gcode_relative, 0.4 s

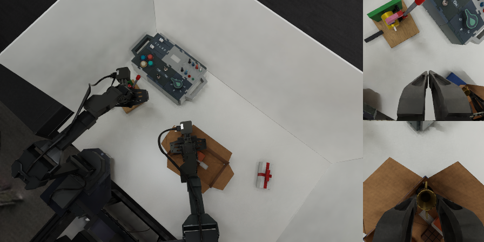R 362 49 120, 35 33 -88, 73 -69 3, 27. L 331 295 253, 26 0 -97, 68 -71 18, 0. Camera 205 -39 1269, 17 13 -98, 64 -77 1

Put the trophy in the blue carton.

T1 G91 G1 X-0.2 Y-0.2 Z-0.9 A0.0 B0.0 C0.0 S16.8
T2 G91 G1 X0.0 Y0.0 Z0.0 A0.0 B0.0 C0.0 S0.4
